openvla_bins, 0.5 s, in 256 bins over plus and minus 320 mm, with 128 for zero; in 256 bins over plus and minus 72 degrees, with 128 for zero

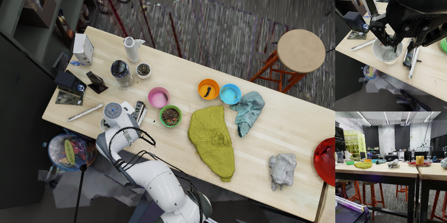R -240 74 1386, -9 23 97, 100 1 9, 41. Camera 1472, 0 -23 -97

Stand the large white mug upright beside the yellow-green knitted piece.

128 128 128 127 128 128 1
